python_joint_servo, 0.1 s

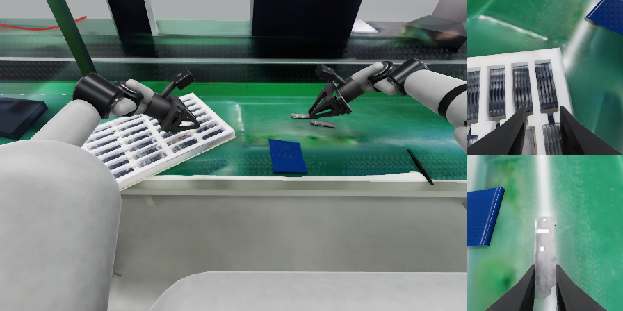R joints -57 27 -38 -41 15 -8 -82, 634 -179 56, 3 70 -71, 100 -6 -1, 18. L joints -15 51 -4 -121 21 45 -58, 559 164 79, 33 -68 -66, -89 -45 2, 31. Torso joints 480. Base. Camera 64 59 457, 70 0 -72, 0 -100 1
right.servo_j([-0.989, 0.463, -0.662, -0.712, 0.256, -0.131, -1.424])
right.gripper.move(0.018)
left.servo_j([-0.254, 0.895, -0.075, -2.117, 0.366, 0.782, -1.018])
left.gripper.move(0.031)
torso.move(0.480)
base.move(0.000, 0.000, 0.000)

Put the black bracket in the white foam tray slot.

right.servo_j([-0.997, 0.440, -0.671, -0.758, 0.249, -0.125, -1.443])
right.gripper.move(0.014)
left.servo_j([-0.324, 0.831, -0.146, -2.065, 0.328, 0.760, -1.048])
left.gripper.move(0.036)
